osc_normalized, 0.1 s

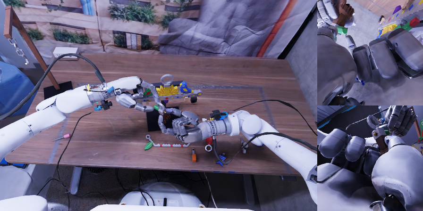R 411 16 296, 39 77 51, 83 -53 17, 15, tips -45 -153 236, -44 -175 237, -19 -135 143, 4 -133 146, 21 -137 140. L 426 49 325, -37 -74 -57, 84 -52 13, 21, tips -78 151 215, -78 180 216, -35 141 113, -14 141 110, 7 145 107. Camera 30 10 881, 58 4 -81, 6 -100 0

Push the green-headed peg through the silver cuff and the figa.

[0.000, 0.000, 0.000, 0.000, 0.000, 0.000, 1.00, 0.000, 0.000, 0.000, 0.000, 0.000, 0.000, 0.000, 0.000, 0.000, 0.000, 0.000, 0.000, 0.000, 0.000, 0.000, 0.002, 0.041, -0.034, 0.077, -0.055, 0.021, 0.49, 0.000, 0.000, 0.000, 0.000, 0.000, 0.000, 0.000, 0.000, 0.000, 0.000, 0.000, 0.000, 0.000, 0.000, 0.000]
